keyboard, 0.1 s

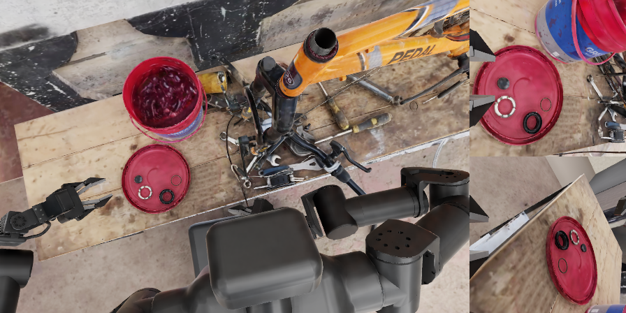R -8 930 -23, -84 53 10, 28 26 93, 31. L -352 846 53, 59 69 41, 42 17 -89, 37. Camera 969, 0 99 17, 100 0 0

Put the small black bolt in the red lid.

R> d17 r7 w2 k2 e2 x1
